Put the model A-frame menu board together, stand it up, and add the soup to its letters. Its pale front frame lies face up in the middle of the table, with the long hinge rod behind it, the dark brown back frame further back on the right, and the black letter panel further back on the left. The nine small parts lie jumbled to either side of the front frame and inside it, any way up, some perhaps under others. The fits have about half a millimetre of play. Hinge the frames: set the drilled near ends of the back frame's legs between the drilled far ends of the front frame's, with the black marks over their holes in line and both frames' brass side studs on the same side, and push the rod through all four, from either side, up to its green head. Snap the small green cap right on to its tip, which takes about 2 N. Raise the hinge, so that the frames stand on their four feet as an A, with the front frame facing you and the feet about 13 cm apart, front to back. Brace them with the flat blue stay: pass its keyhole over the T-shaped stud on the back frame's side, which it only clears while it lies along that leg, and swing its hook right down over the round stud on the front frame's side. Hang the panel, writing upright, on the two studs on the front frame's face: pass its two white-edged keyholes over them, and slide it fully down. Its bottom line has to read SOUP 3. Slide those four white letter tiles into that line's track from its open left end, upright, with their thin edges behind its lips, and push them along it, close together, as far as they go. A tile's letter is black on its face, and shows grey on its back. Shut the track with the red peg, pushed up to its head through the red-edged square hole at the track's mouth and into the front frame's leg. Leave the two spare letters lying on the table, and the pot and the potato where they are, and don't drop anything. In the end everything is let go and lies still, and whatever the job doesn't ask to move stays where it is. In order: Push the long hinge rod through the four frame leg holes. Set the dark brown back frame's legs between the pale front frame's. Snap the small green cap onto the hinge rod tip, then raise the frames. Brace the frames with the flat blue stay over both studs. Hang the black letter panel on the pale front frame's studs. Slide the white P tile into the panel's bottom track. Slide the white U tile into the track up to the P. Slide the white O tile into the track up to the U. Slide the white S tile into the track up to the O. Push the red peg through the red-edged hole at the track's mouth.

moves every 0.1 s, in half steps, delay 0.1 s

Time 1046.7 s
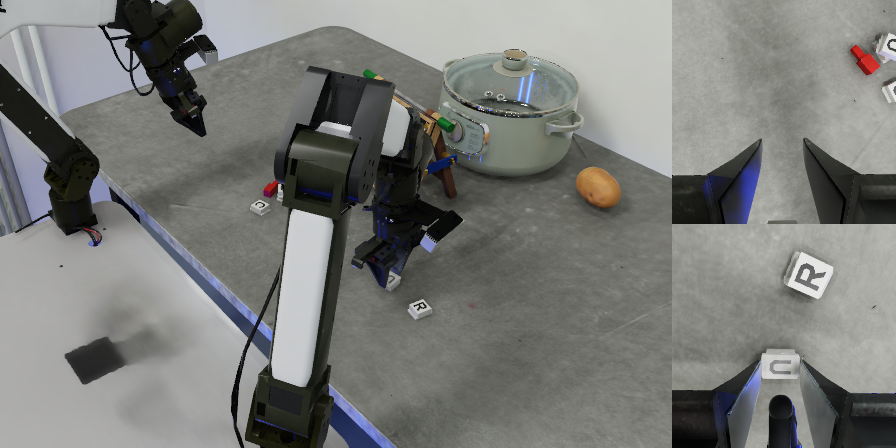C538 R517683455501600500434500425029 L439663529530594514543500410031

hold
R500480500 L506498494494500494500
R498460499 L512498487488502490500
R496452501503488503490 L522494475480504483500
R493454502509478505490 L528492471477506480500
R483460507520452510490 L535488463470508476500
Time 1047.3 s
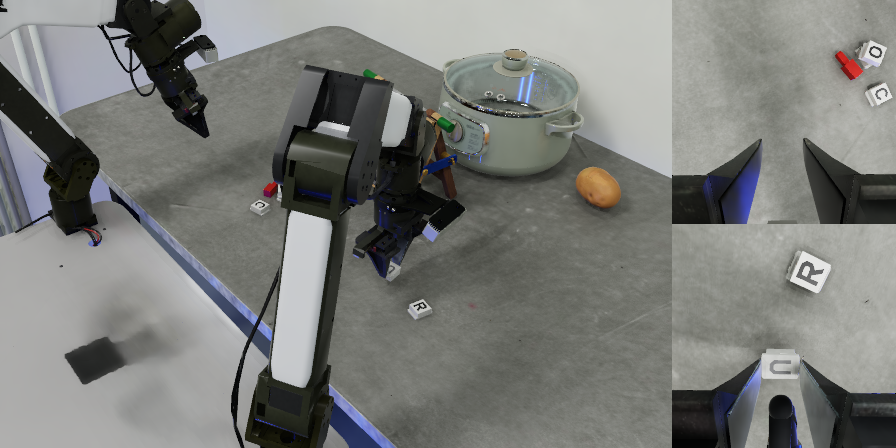C538 R517678456499600502437500423029 L442662526536593507542490410031

R477462514527432515490 L536488457466510475500
R473466519536420513490 L539486454463512472500
R473472519539418510490 L539486454463512472500
R473474521544418505490 L541484454463512472500
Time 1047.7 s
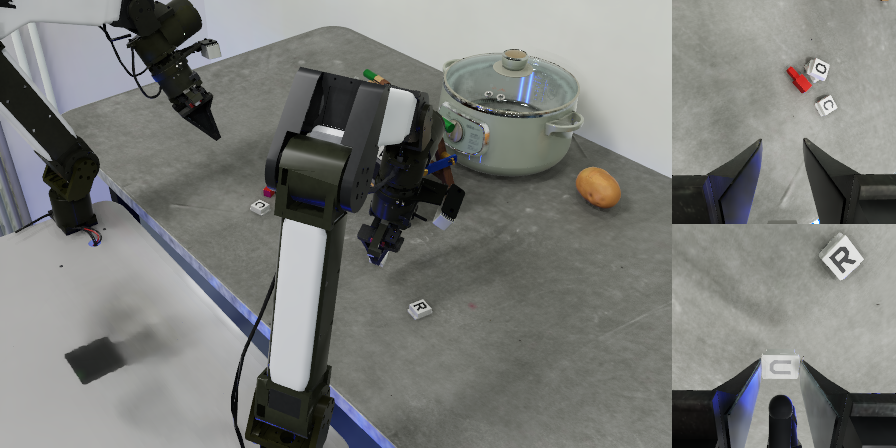C538 R513672458486598515470510405029 L448660519550585486534465413031

R474474523549418503490 L541486454463512472500
R473472525553420498490 L539486454461510471500
R473470527558422495490 L537486455461510471500
R475468528561424492490 L539484456460512473500
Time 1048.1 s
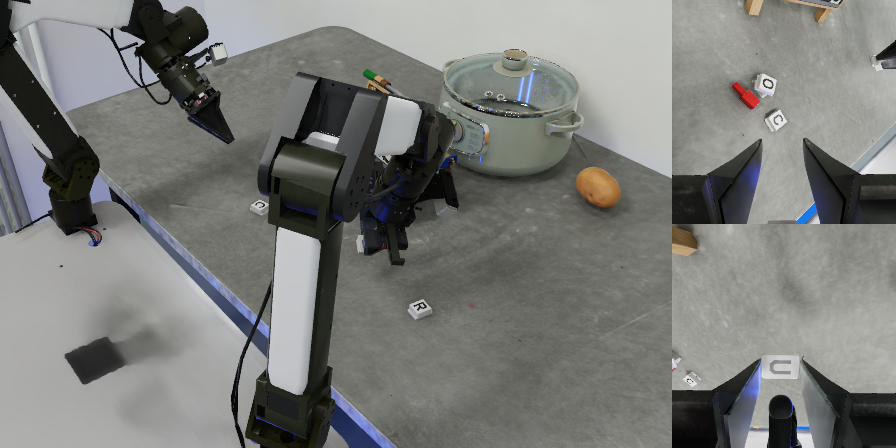C538 R508669460471591531515537408029 L456658511562570464521441422031

R475468528564426488490 L539484456460512473500
R475468528567430485490 L538482453460512473500
R473466527570432482490 L537482455460512473500
R473464527574436479490 L539482456460514475500
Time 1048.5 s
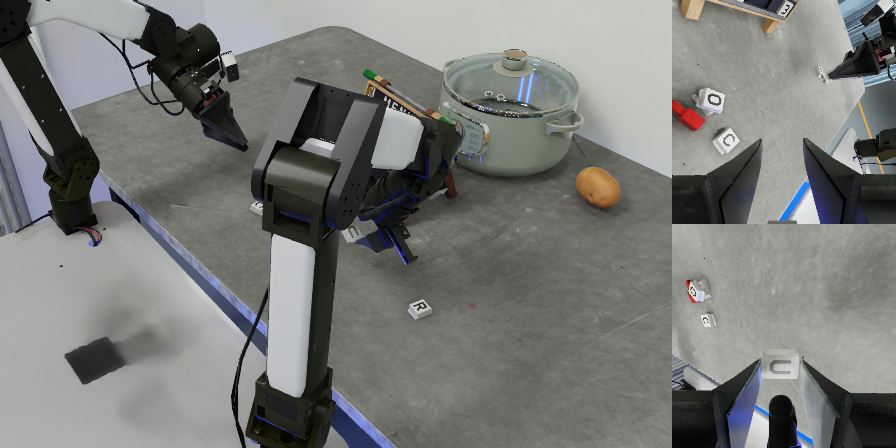C538 R503666463458578547551563441029 L463656504568548445505422437031

R475462528577440476490 L536482457460514475500
R474462530580444472490 L536480459460514475500
R474460530582446471490 L535480461462512476500
R475460528583452469490 L532480466465512477500
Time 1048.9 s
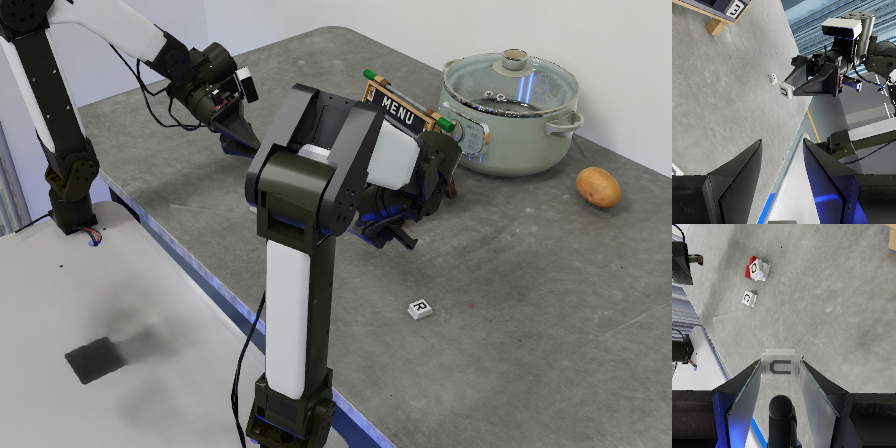C538 R498663467448561560572569492029 L470654496568523431488410458031

R473458527585454468490 L528480471469512478500
R475456528588460465490 L522480477478510483500
R473454525589464463490 L515478479485508487500
R471456525590470461490 L516482476492504493500
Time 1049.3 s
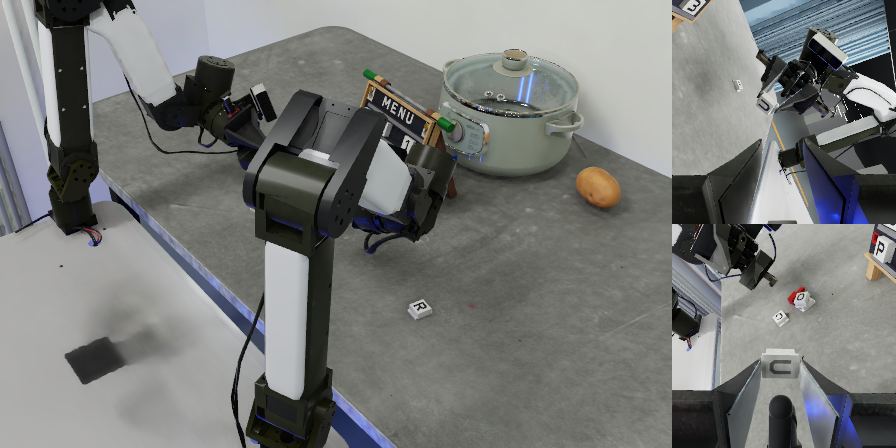C538 R494659471441540570579547540029 L475652491565503424476406476031

R471456525592472461490 L517488472
R472456523592478459490 L522496471
R473452521592484459490 L525500472
R478456516576490465490 L521502479
